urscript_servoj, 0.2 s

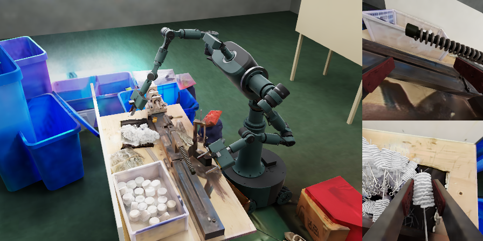R joints 48 88 98 70 29 -6 -41, 621 -262 106, 55 6 -83, 11 -99 0, 24. L joints -90 -97 110 -147 25 41 -25, 389 412 141, 93 -1 -37, 10 -95 29, 86. Camera 928 1533 1268, -29 -77 -56, -94 35 0
servoj([0.8454, 1.5300, 1.7146, 1.2210, 0.5130, -0.1002, -0.7071]) # right
rq_move(184) # right
servoj([-1.5696, -1.6878, 1.9192, -2.5667, 0.4379, 0.7119, -0.4388]) # left
rq_move(0) # left

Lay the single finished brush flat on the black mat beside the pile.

servoj([0.7468, 1.5287, 1.7076, 1.1178, 0.5041, -0.0961, -0.6852]) # right
rq_move(215) # right
servoj([-1.5800, -1.6849, 1.9178, -2.5680, 0.4360, 0.7245, -0.4408]) # left
